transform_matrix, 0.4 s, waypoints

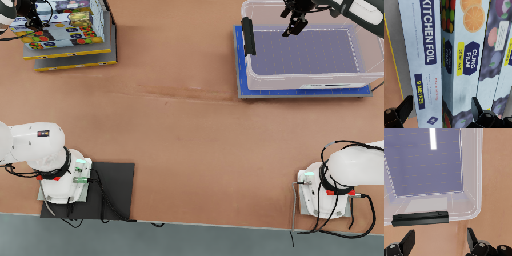R 455 -284 382, 0 23 -97, -100 -2 0, 78. L 541 608 287, 46 -18 -87, 89 15 43, 86. Camera -196 -1 1142, 33 1 -94, 5 -100 0
right matrix: 0.020 -1.000 -0.004 0.455 -0.972 -0.020 0.232 -0.284 -0.232 0.000 -0.973 0.382; gripper: 0.078
left matrix: -0.053 0.888 0.457 0.541 0.971 0.152 -0.183 0.608 -0.232 0.435 -0.870 0.287; gripper: 0.086

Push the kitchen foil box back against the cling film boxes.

right matrix: 0.020 -1.000 -0.003 0.455 -0.973 -0.020 0.231 -0.284 -0.231 -0.002 -0.973 0.382
left matrix: -0.041 0.878 0.476 0.557 0.969 0.151 -0.195 0.609 -0.243 0.454 -0.857 0.284
